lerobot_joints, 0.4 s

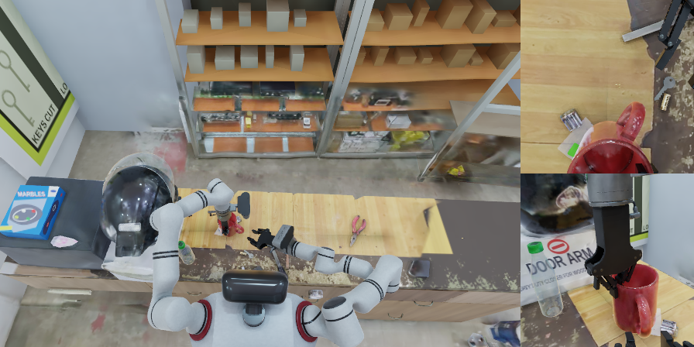R joints 34 74 -146 -109 -148 -8 210, 351 17 139, 41 80 -43, 88 -48 -5, 32. L joints 83 71 -8 64 57 70 -136, 383 129 128, 1 0 -100, -100 -3 -1, 4. Camera -138 -9 1342, 55 0 -83, 2 -100 1
{"right_j1.pos": 34.5, "right_j2.pos": 74.0, "right_j3.pos": -146.0, "right_j4.pos": -109.4, "right_j5.pos": -147.5, "right_j6.pos": -8.1, "right_j7.pos": 210.3, "right_grip.pos": 50, "left_j1.pos": 82.9, "left_j2.pos": 71.0, "left_j3.pos": -8.5, "left_j4.pos": 63.9, "left_j5.pos": 56.6, "left_j6.pos": 69.9, "left_j7.pos": -135.7, "left_grip.pos": 7}

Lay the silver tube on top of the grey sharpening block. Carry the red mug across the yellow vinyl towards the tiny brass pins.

{"right_j1.pos": 34.6, "right_j2.pos": 73.8, "right_j3.pos": -149.9, "right_j4.pos": -100.8, "right_j5.pos": -149.4, "right_j6.pos": 7.2, "right_j7.pos": 208.0, "right_grip.pos": 52, "left_j1.pos": 82.9, "left_j2.pos": 71.0, "left_j3.pos": -8.5, "left_j4.pos": 63.9, "left_j5.pos": 56.6, "left_j6.pos": 69.9, "left_j7.pos": -135.7, "left_grip.pos": 0}
